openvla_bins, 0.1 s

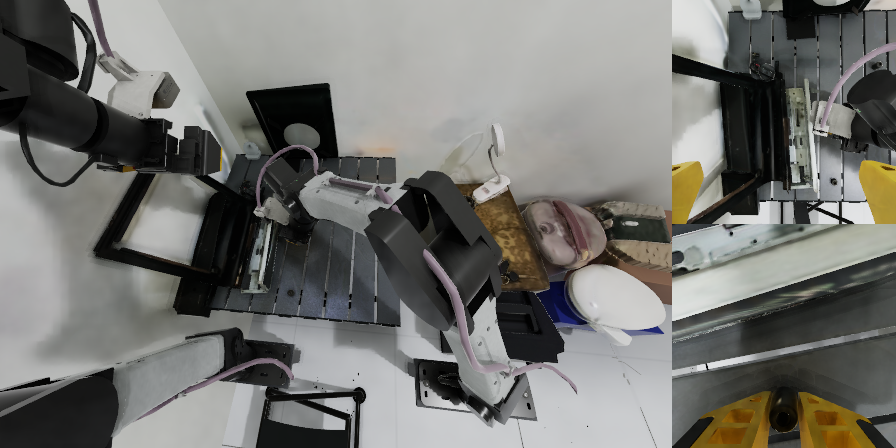R -104 23 625, -28 36 89, 29 -85 44, 15. L -241 -98 368, 9 1 100, 99 5 -9, 94. Camera 580, -7 -47 -88

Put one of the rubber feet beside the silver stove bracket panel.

128 128 128 128 128 128 22 128 128 128 128 128 128 255
